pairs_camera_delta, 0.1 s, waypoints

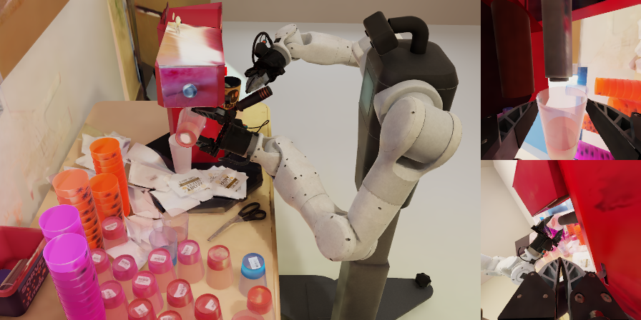R 28 -206 1381, -55 68 -50, -72 -7 69, 0. L -127 -98 1206, -92 -35 -16, -37 71 59, 68. Camera 965, 0 -80 -60

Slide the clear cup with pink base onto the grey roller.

R: position x=+0 y=-1 z=+0 rotation rx=+0.1 ry=-0.1 rz=+0.1 | L: position x=-1 y=-5 z=-2 rotation rx=-0.5 ry=-0.3 rz=+0.2 grip=-10
